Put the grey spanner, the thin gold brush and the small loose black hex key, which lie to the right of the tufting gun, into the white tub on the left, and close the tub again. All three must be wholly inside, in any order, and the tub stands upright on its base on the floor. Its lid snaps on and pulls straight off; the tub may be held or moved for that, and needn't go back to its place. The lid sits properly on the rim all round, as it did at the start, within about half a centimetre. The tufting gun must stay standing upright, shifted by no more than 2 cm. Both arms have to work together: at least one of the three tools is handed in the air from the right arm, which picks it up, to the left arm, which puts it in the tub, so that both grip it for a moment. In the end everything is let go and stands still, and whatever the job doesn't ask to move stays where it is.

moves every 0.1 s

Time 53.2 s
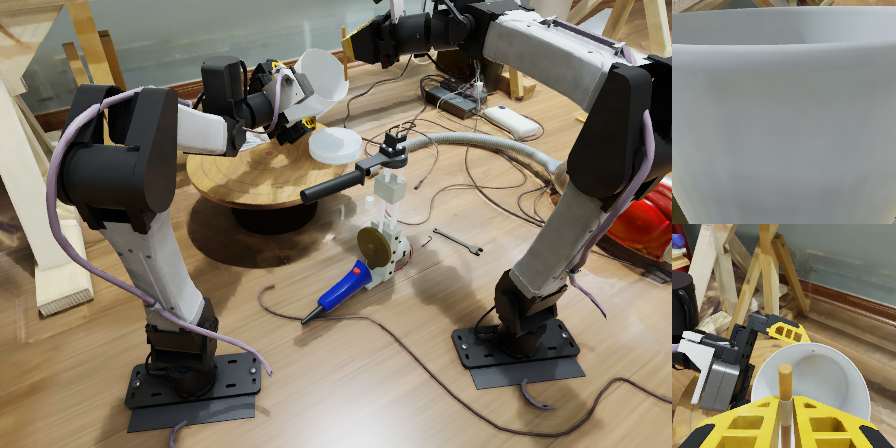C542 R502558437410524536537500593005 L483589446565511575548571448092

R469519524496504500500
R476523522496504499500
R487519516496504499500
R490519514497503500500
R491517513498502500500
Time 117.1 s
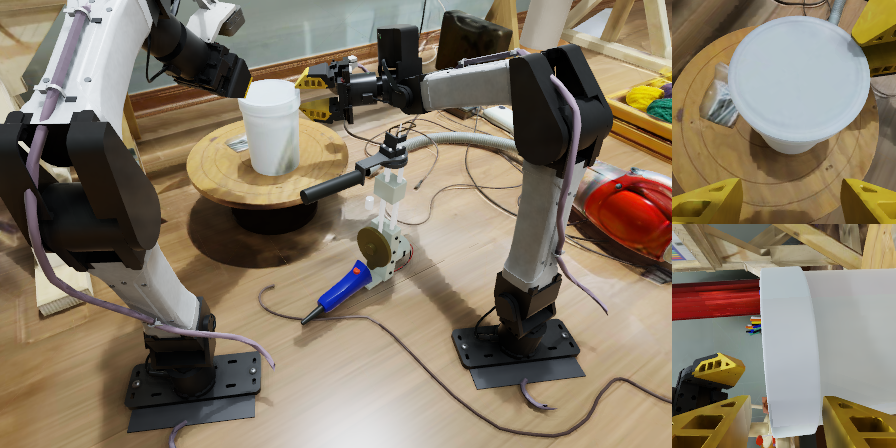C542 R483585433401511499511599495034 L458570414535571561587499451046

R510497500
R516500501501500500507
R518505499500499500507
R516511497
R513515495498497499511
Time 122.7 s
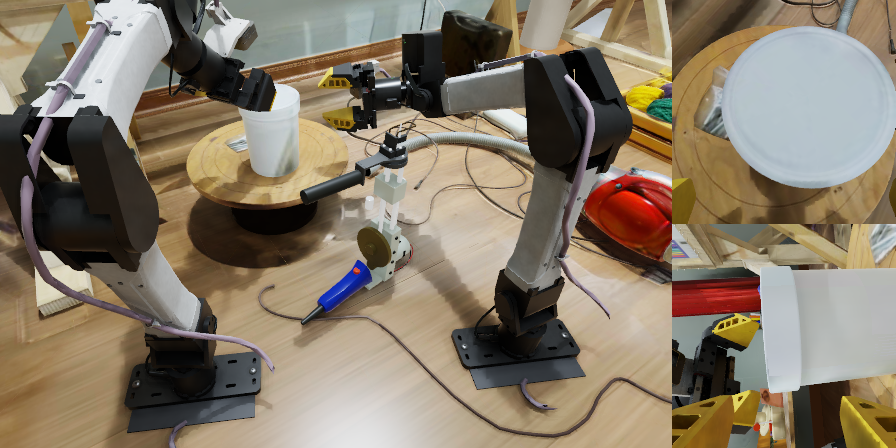C542 R493587433401511499511599496052 L461577419533570563589500454093

L501501487504503496500
L503501490503503497500
L504500493502503498500
L504500495501503498500
L504501496501503498500
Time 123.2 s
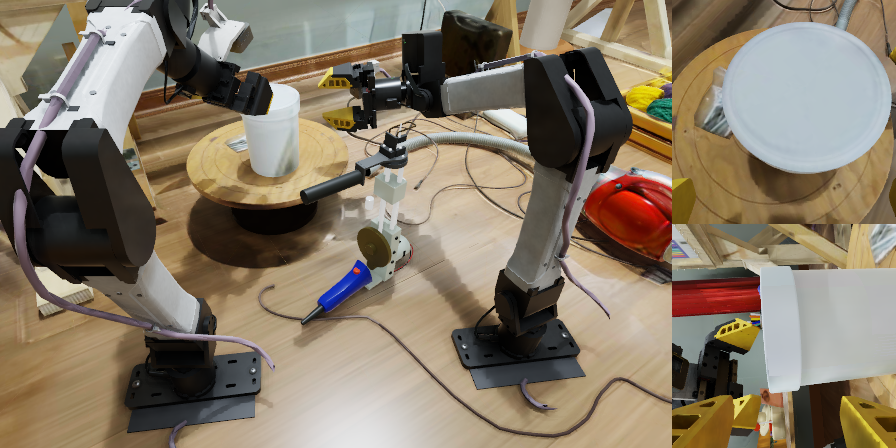C542 R493587433401511499511599496052 L460576418534568565588500453093

L504501496501502498500
L504502496500502498500
L503500496
L502499497
L501500498
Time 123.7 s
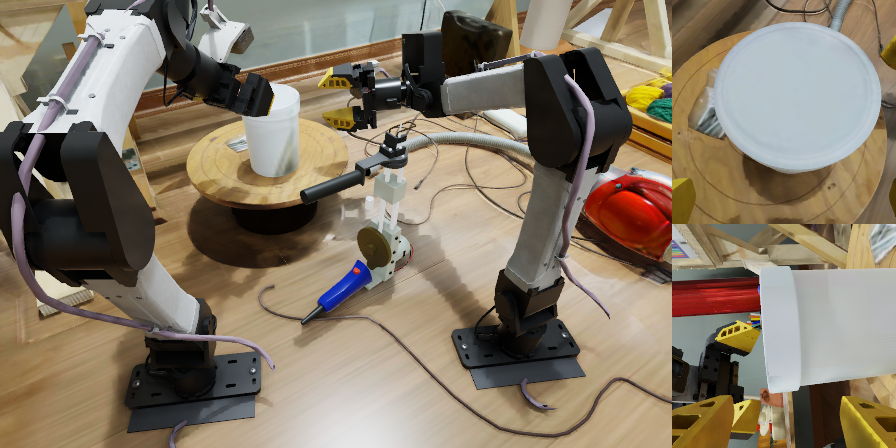C542 R493587433401511499511599496052 L461577417536567564588499452093

hold
hold
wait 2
L501512501504500498500
L503523502508500496500
L505534503510500494500
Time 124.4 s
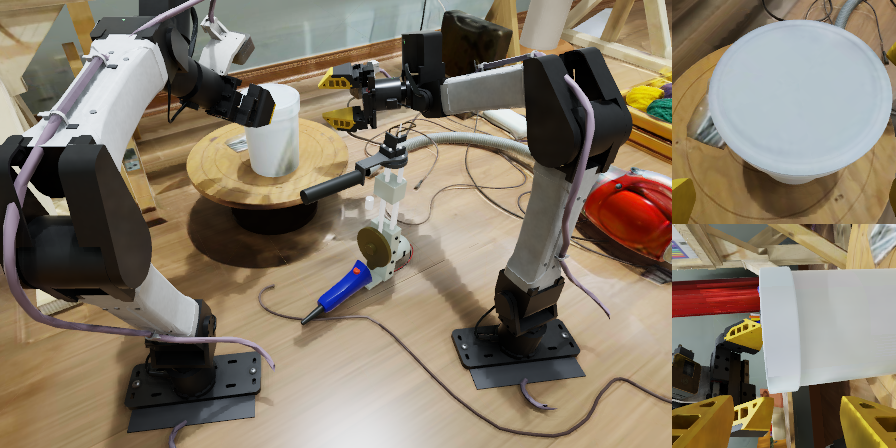C542 R493587433401511499511599496052 L461581418538561570587502451093

L507538504509500493500
L506529502504500494500
L507525505501499494500
L508518510503499495500
L508517508502499495500
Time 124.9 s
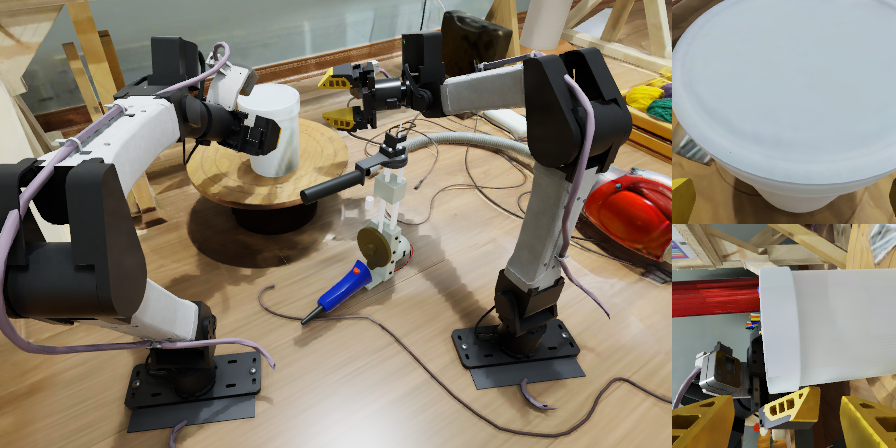C542 R493587433401511499511599496052 L462593421540551576588502452093

L509516508501500496500
L511512509501500497500
L511511510
L508512508498500498500
L506512509497499498500
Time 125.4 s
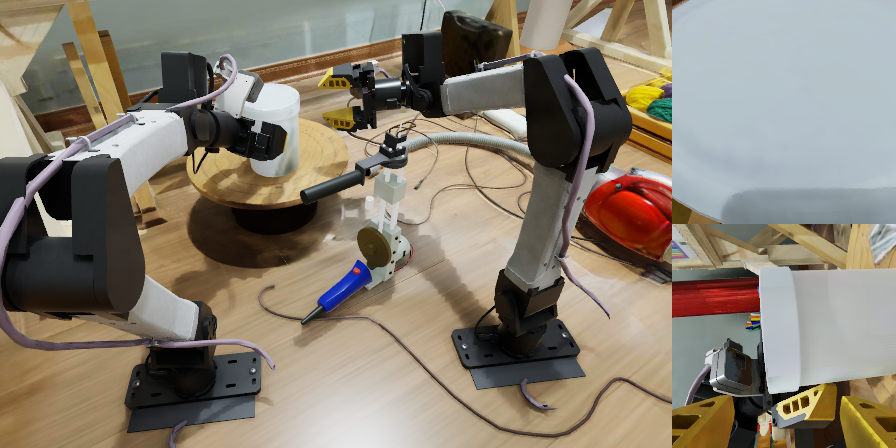C542 R493587433401511499511599496052 L465595424543547578587502451093

L506510509498499498500
L507510510
L507509510497499499500
L506509510497499500500
L505506509
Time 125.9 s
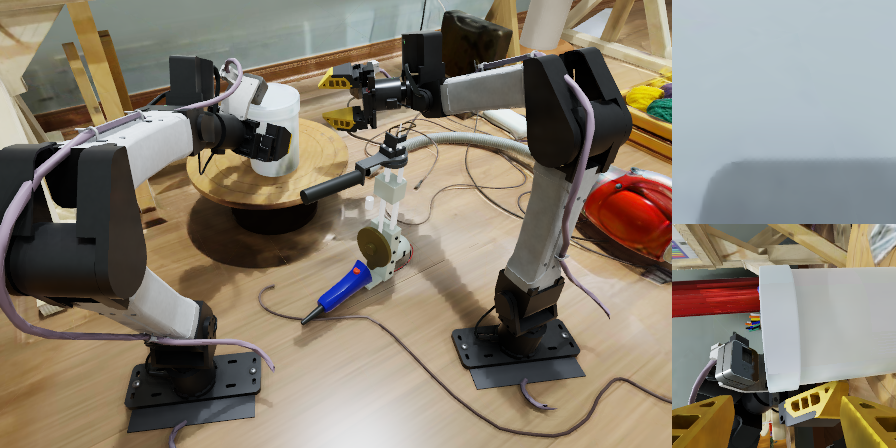C542 R493587433401511499511599496052 L466598426544547576587500450093

L503502508
L502500507
L502499506
L502499506
L502499506499498500493
L500498506500498500493
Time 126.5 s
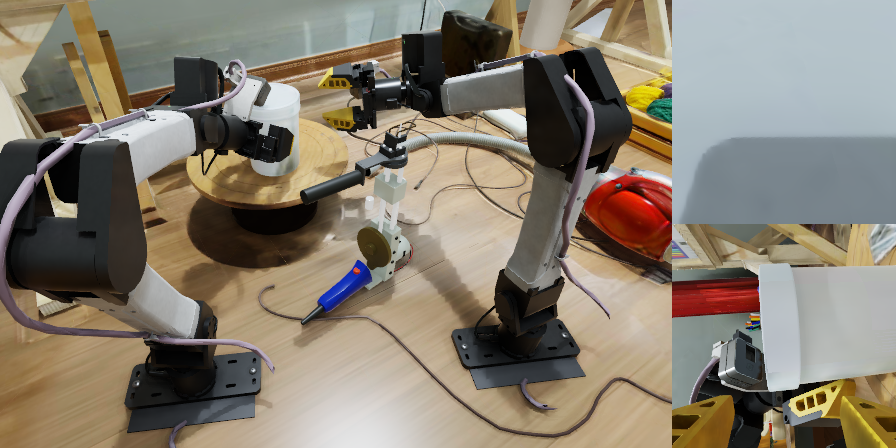C542 R493587433401511499511599496052 L467599427543548576587500450093

L500497505500498500487
L499497503500499500493
L500497502501499500493
L500497501501500500493
L500497500
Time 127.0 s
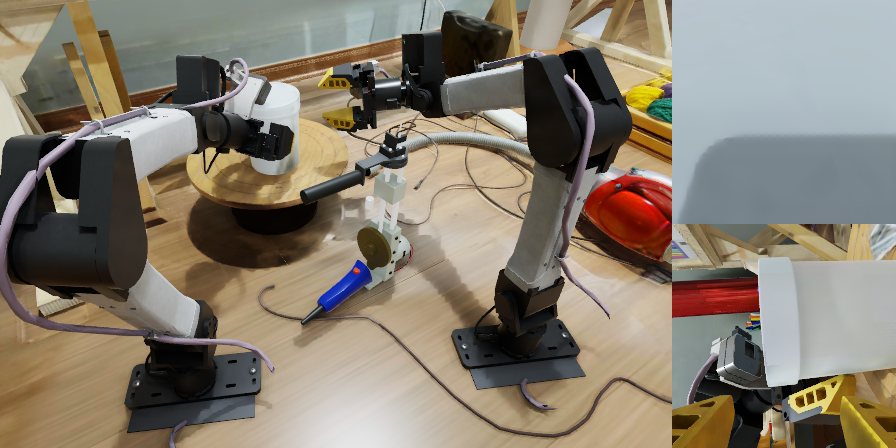C542 R493587433401511499511599496052 L467599428542548577588500452092

L500497500
L500497500
L500497500
L500497500
L500497500
L500498500
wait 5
R506498505500500500515 L501493499
R513497510500500500515 L501487499
R517494514501500500522 L501479499
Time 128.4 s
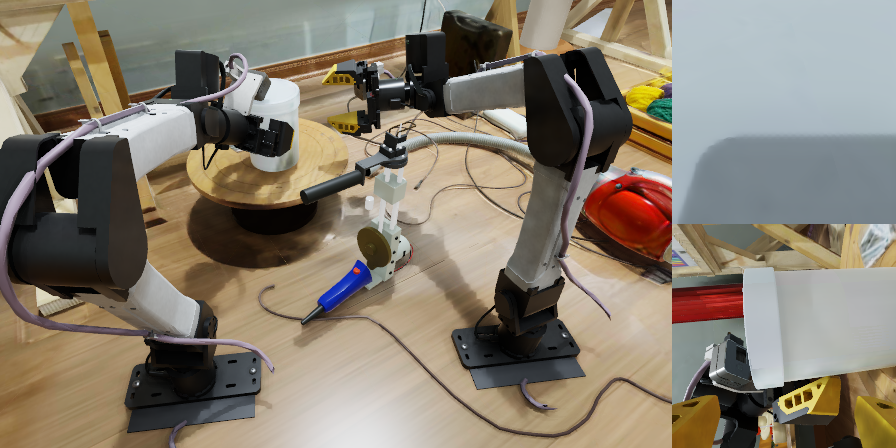C542 R495588435401512501512599494066 L467597428542548577588500452092

R518489514503498501515 L501476499
R515482511505497502519 L499469498
R515481510505496503513 L496465496
R508483504505496503506 L485473489501496500490
R503487500504496502500 L472485482502491500490
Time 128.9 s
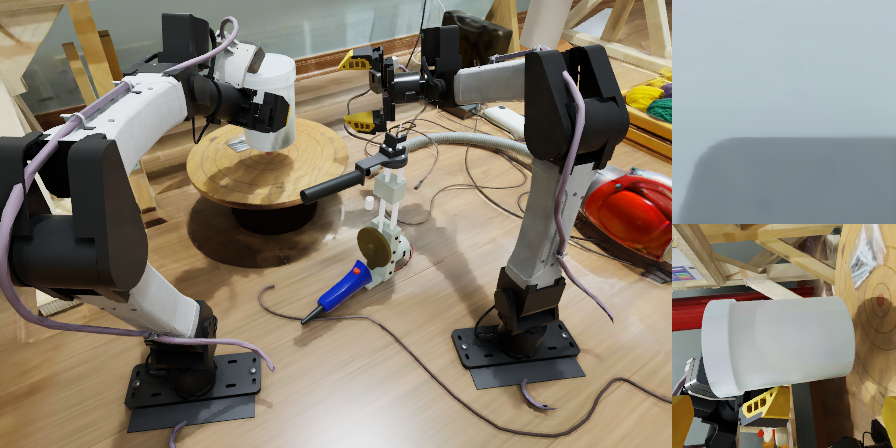C542 R503588441401512503512599493093 L465584426541548578589500454092

R499488496503495502500 L466494477501488500490
R498488496504496502500 L464500474500487500490
R498488497504497501500 L462512473497487500490
R499488498504497501500 L460518473495486499490
R499490498503497501500 L471517479496489499490
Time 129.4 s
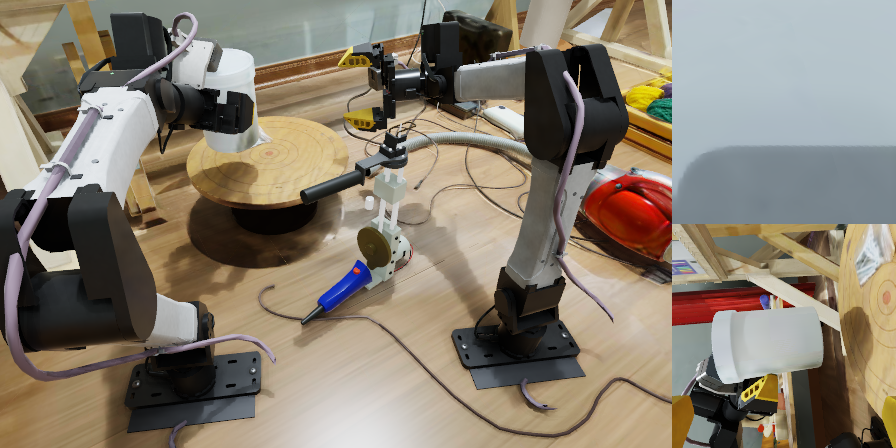C542 R503585441401511501511599495094 L450580417526545585595501470092

R499494498502498501500 L473515479497491499490
L470516476497490499490
L465517473496488499490
L475515478497492499490
L476514479497493499490
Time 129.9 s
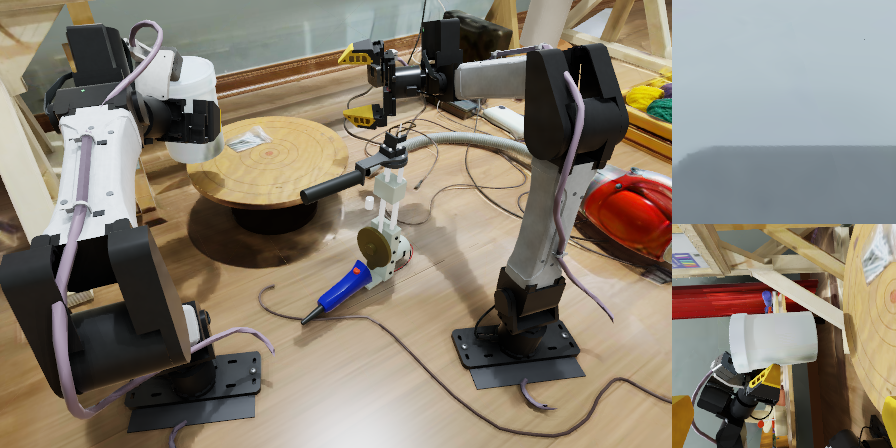C542 R503584440401510500510599496094 L436581409512545588599501486092

L474516477497493499490
L469517474497491499490
L478515480498494499490
L479516480498494499490
L477519478497493498490
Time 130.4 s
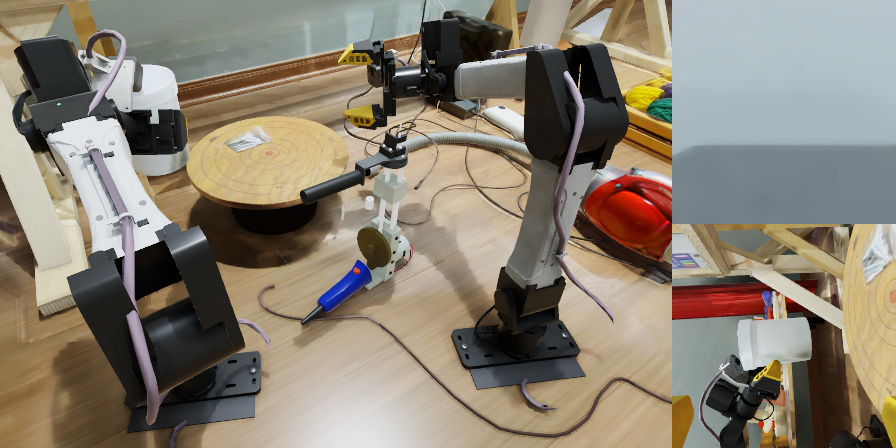C542 R503584440401510499510599496094 L423582400498545589600501502092

L471521475497491497490
L480519482498494498490
L491531489498499498490
L498543492498502497490
L496552492498501497490
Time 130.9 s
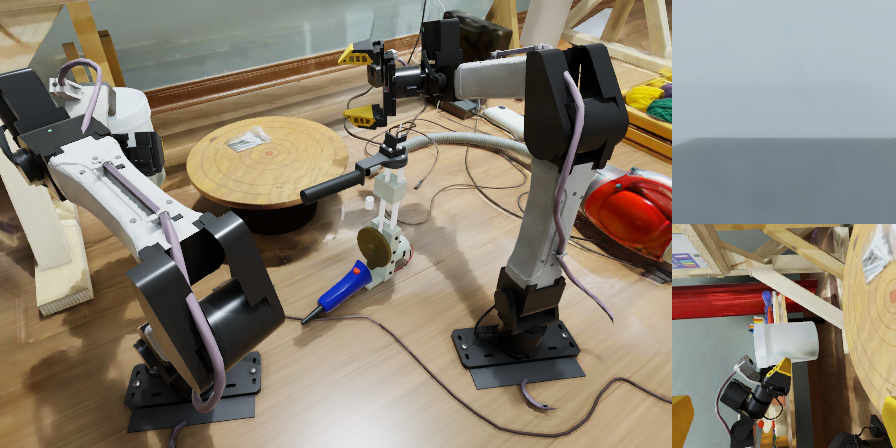C542 R503584440401510499510599496094 L414590394489546588599501512092

L499541494498501497490
L503541496499502497490
L504543498
L505553497499502497490
L505546497497501496490
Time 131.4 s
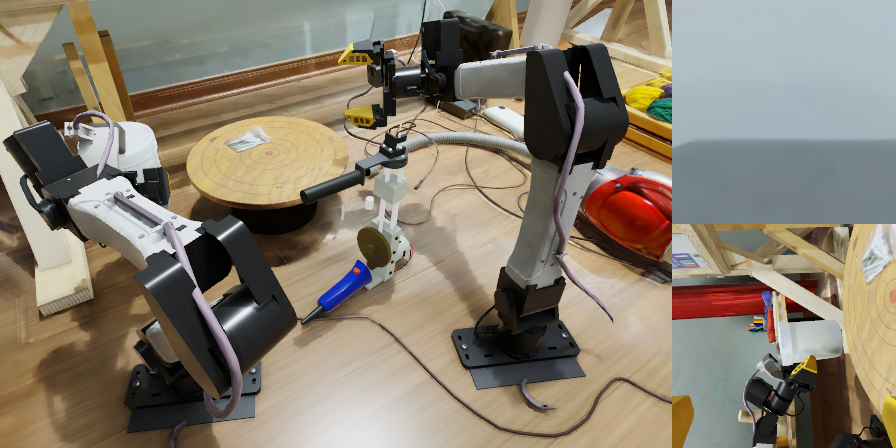C542 R503584440401510499510599496094 L413603394489545589599502511092

L505546496497501496490
L504546497
L505553496498501497490
L506542496498501496490
L506539496497501496490
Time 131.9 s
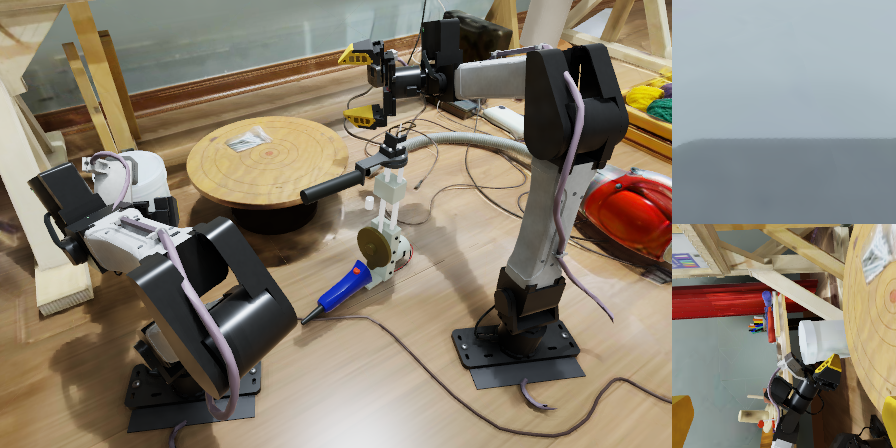C542 R503584440401510499510599496094 L413617394489545589599503511092

L505537496498501496490
L506540496497501495490
L507538495497501495490
L507530495497501495490
L508528494497501495490
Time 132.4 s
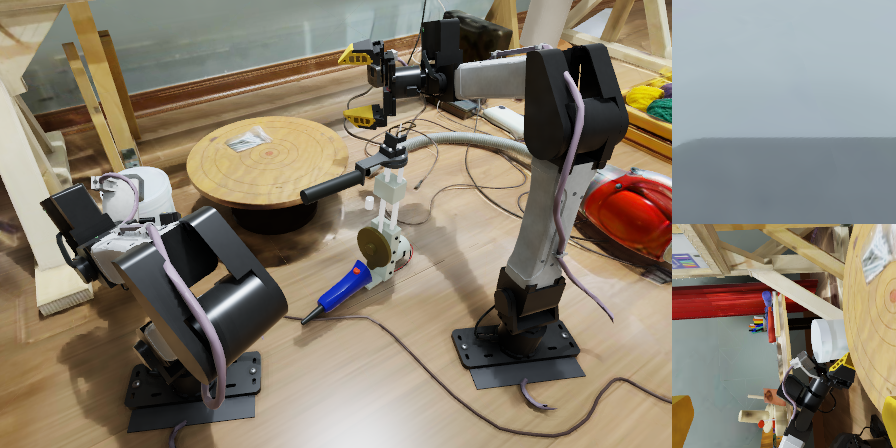C542 R503584440401510499510599496094 L413625394489545589599502511092

L507524495498501496490
L507525495497501496490
L507523495497500496490
L507522495497500496490
L507523495498500496490
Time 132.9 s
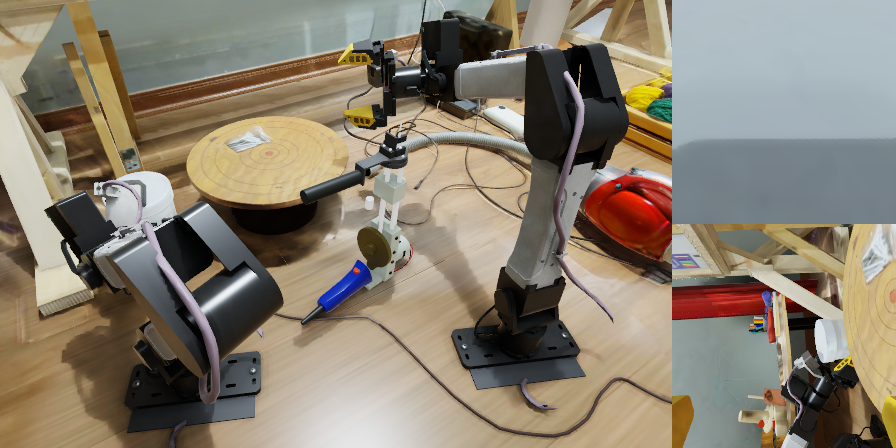C542 R503584440401510500510599496094 L413628394489545589599503511092

L506525495497500496490
L507524494497500495490
L508521494497501495490
L507518494497500496490
L507516495497500496490
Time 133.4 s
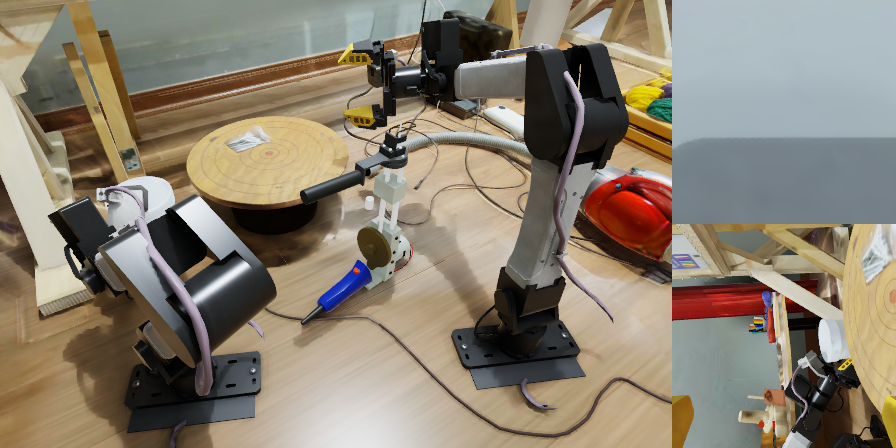C542 R503584440401510500510599496094 L413631394489545589599502511092

L507515495498500496490
L507515495498500496490
L507515495497500496490
L506513496498501496490
L504507497
L503505498
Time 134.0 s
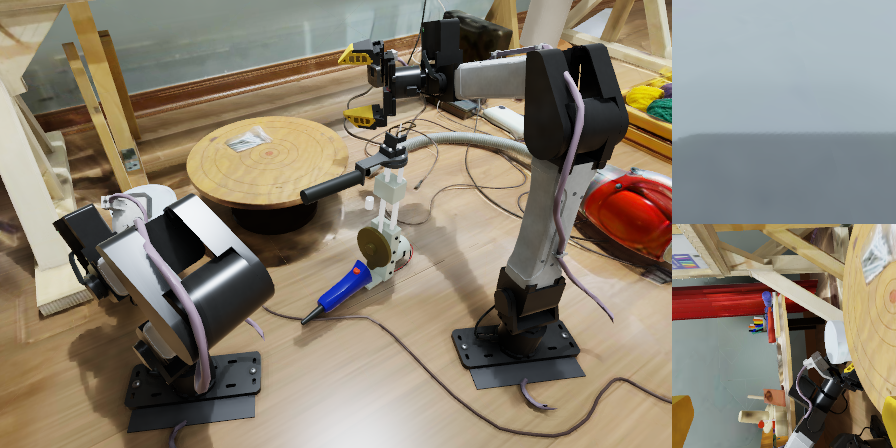C542 R503584440401510500510599496094 L415635393491547588599499510092

hold
hold
L500500500500500500514
hold
hold
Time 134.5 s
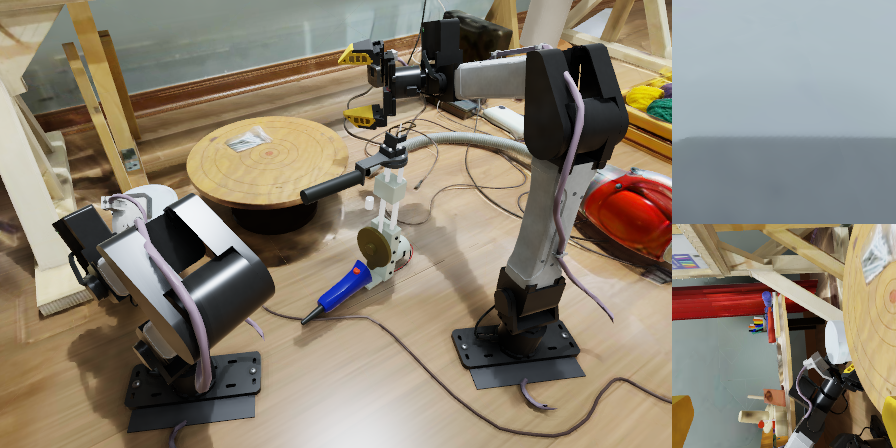C542 R503584440401510500510599496094 L415635392492547588600499510093

hold
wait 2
L501495490499499500500
L503490480498499500500
L502472476496501503500
L500455479496503505500
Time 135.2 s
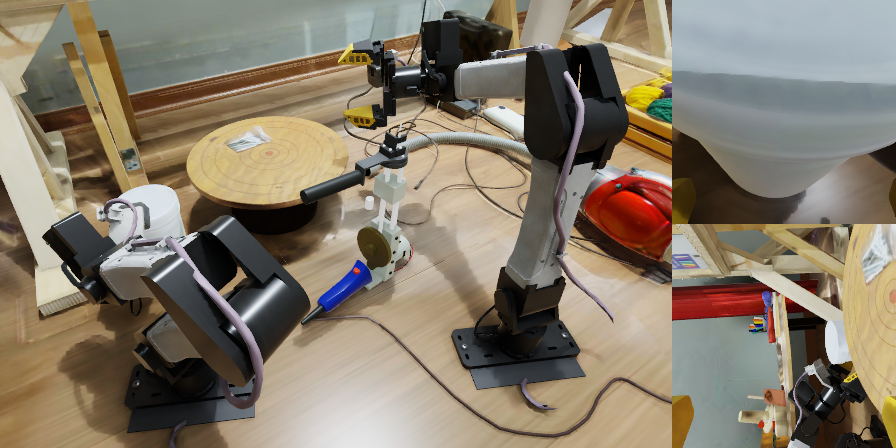C542 R503584440401510500510599496094 L417636385493555584599491514093

L496435487494505508500
L496427491491505509500
L494433496491505510500
L491449496490502509500
L492474497492501506500
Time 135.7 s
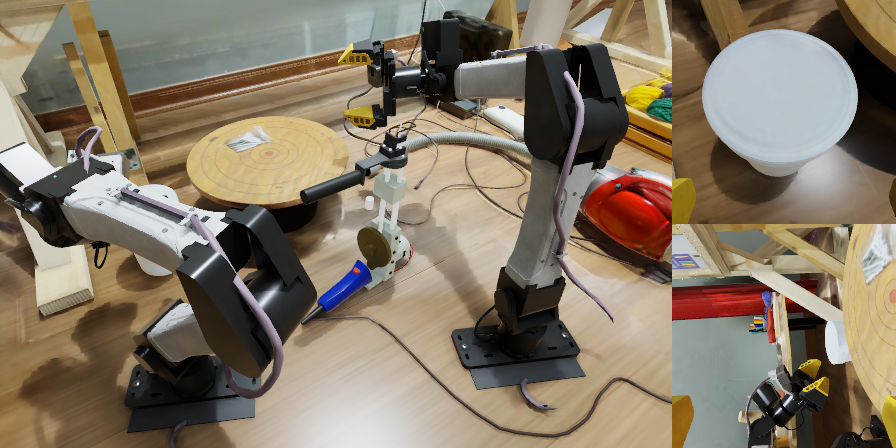C542 R503584440401510500510599496094 L417610380494564577599495511093

L494488499495501505500
L497495499497501504500
L498496499497501503500
L499495500498501503500
L498494500498500503500
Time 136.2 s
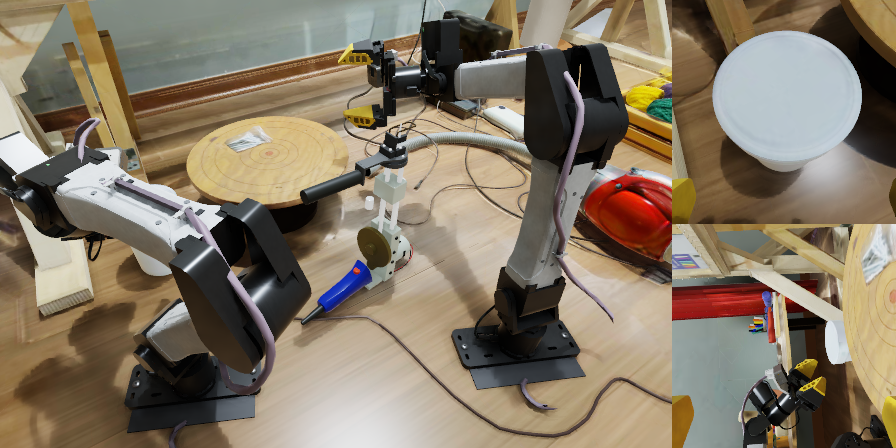C542 R503584440401510500510599496094 L417609380493566575599498511093

L499495500
L499497500
hold
hold
hold
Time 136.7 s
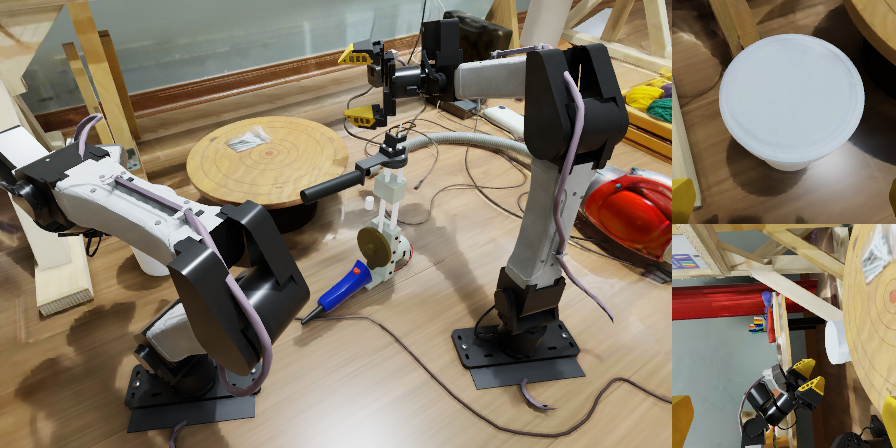C542 R503584440401510500510599496094 L416608380492567574599500511093

hold
hold
hold
hold
hold
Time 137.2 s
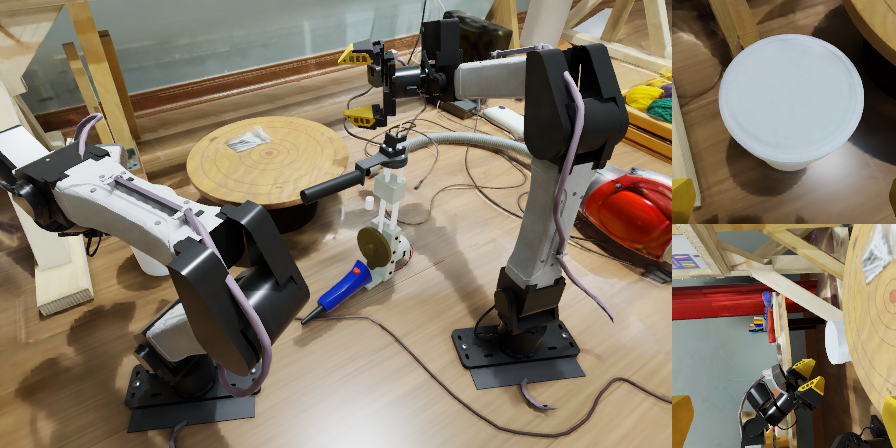C542 R503584440401510500510599496094 L416608380492567574599500511093

hold
hold
hold
hold
hold
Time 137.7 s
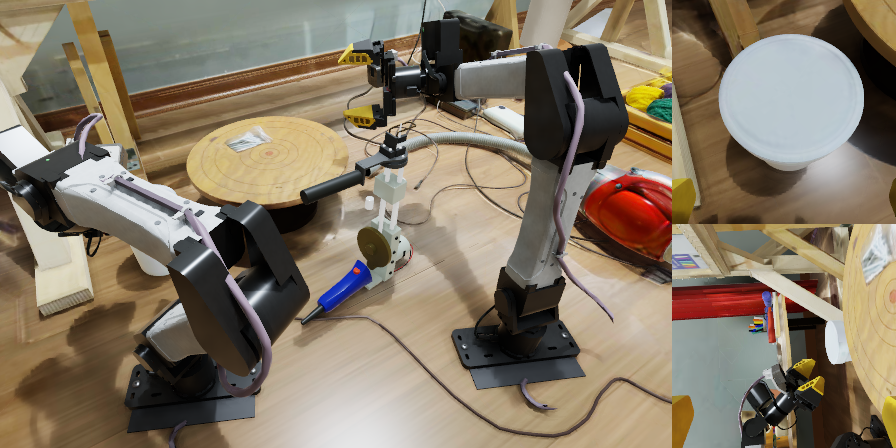C542 R503584440401510500510599496094 L416608380492567574599500511093

hold
hold
hold
hold
hold
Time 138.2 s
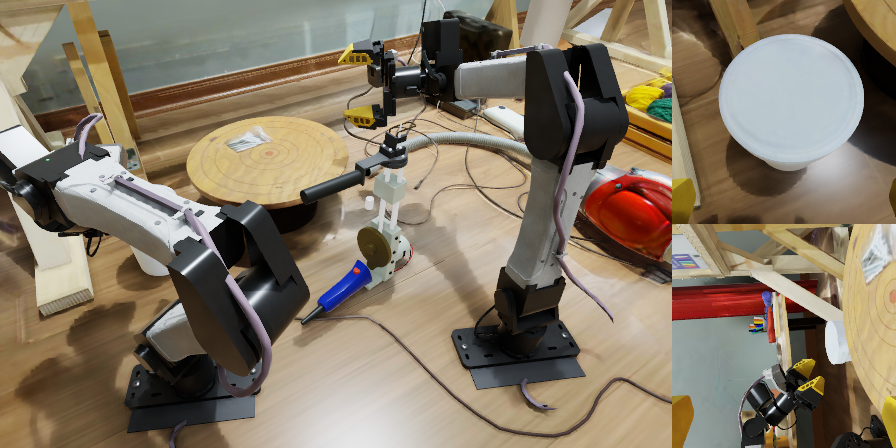C542 R503584440401510500510599496094 L416608380492567574599500511093

done
